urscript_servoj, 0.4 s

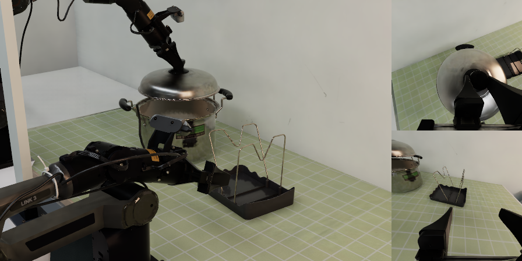R joints 7 0 1 -7 24 1, 170 -291 148, 92 5 -39, 9 -99 10, 100. L joints -28 94 -87 5 51 -3, 405 107 245, 52 -24 -82, -42 -91 0, 36. Camera -413 -1005 584, 58 73 -36, 78 -62 0
servoj([0.1143, 0.0052, 0.0211, -0.1137, 0.4247, 0.0253]) # right
rq_move(0) # right
servoj([-0.4865, 1.6354, -1.5171, 0.0934, 0.8866, -0.0489]) # left
rq_move(163) # left

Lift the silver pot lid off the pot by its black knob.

servoj([-0.4849, 1.6148, -1.5158, 0.0877, 0.8851, -0.0404]) # left
rq_move(255) # left
